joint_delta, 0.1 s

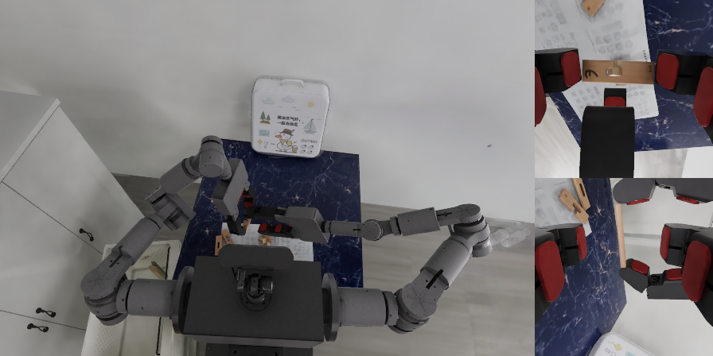R joints -9 45 140 121 -59 -15 -146, 353 31 205, 25 86 -45, 15 42 89, 105. L joints -159 -106 139 -82 -62 120 -157, 375 73 184, -5 -18 -98, 95 -30 0, 70. Camera -156 -29 1333, 54 2 -84, 4 -100 1

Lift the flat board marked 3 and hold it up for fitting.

R515562474464467463529499 L500503501500501501500488
